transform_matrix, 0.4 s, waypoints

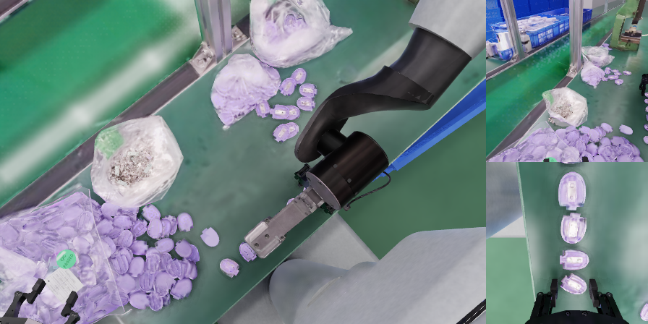R 180 -113 16, 0 -1 -100, 100 -1 0, 42. L 314 287 139, 45 -79 -42, -87 -50 0, 44. Camera 200 41 760, 14 -13 -98, -66 -75 1
right matrix: 0.010 1.000 0.002 0.180 1.000 -0.010 -0.008 -0.113 -0.008 0.002 -1.000 0.016; gripper: 0.042
left matrix: 0.209 -0.868 0.450 0.314 -0.370 -0.496 -0.786 0.287 0.905 -0.002 -0.425 0.139; gripper: 0.044

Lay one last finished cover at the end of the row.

right matrix: 0.029 1.000 -0.003 0.184 1.000 -0.029 -0.001 -0.119 -0.001 -0.003 -1.000 0.029; gripper: 0.053
left matrix: 0.209 -0.868 0.450 0.314 -0.371 -0.496 -0.785 0.287 0.905 -0.003 -0.425 0.139
